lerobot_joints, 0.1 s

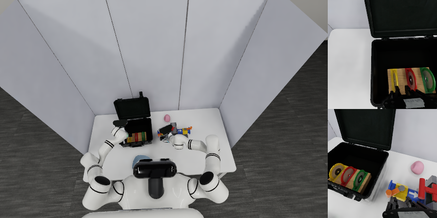R joints 54 98 -154 -76 25 41 66, 457 -43 141, 55 28 -79, 45 -90 -1, 27. L joints -42 -98 111 74 147 74 -220, 455 242 149, 37 4 -93, 10 -100 0, 19. Camera -125 -44 1376, 56 -1 -83, -4 -100 -2
{"right_j1.pos": 54.0, "right_j2.pos": 97.7, "right_j3.pos": -153.9, "right_j4.pos": -76.3, "right_j5.pos": 25.0, "right_j6.pos": 41.1, "right_j7.pos": 66.1, "right_grip.pos": 44, "left_j1.pos": -42.1, "left_j2.pos": -97.9, "left_j3.pos": 110.8, "left_j4.pos": 73.9, "left_j5.pos": 146.8, "left_j6.pos": 74.2, "left_j7.pos": -219.9, "left_grip.pos": 31}

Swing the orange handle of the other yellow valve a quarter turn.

{"right_j1.pos": 54.7, "right_j2.pos": 95.7, "right_j3.pos": -153.1, "right_j4.pos": -79.8, "right_j5.pos": 25.9, "right_j6.pos": 43.6, "right_j7.pos": 66.6, "right_grip.pos": 42, "left_j1.pos": -42.1, "left_j2.pos": -97.9, "left_j3.pos": 110.8, "left_j4.pos": 73.9, "left_j5.pos": 146.8, "left_j6.pos": 74.2, "left_j7.pos": -219.9, "left_grip.pos": 32}
